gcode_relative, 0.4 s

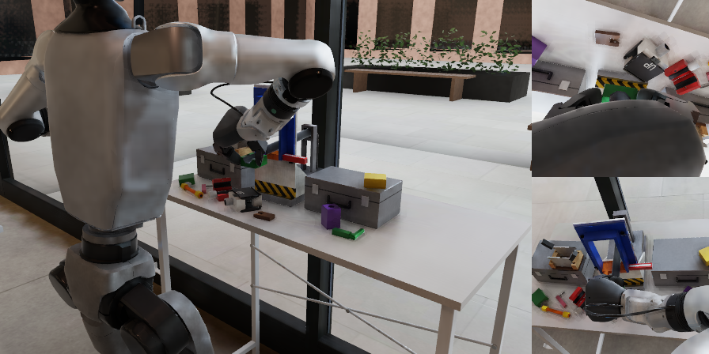R 290 -3 128, 52 4 -85, -22 97 -9, 39, tips -26 62 129, -27 110 126, -56 47 56. L 162 460 139, 20 54 -82, 48 67 56, 22, tips 10 63 124, 8 90 129, 44 34 51. Camera -389 -638 381, 72 62 -30, 65 -76 0

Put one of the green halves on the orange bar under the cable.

T1 G91 G1 X8.6 Y1.6 Z3.8 A-0.1 B0.7 C-0.9 S0.0
T2 G91 G1 X0.0 Y0.0 Z0.0 A0.0 B0.0 C0.0 S27.0
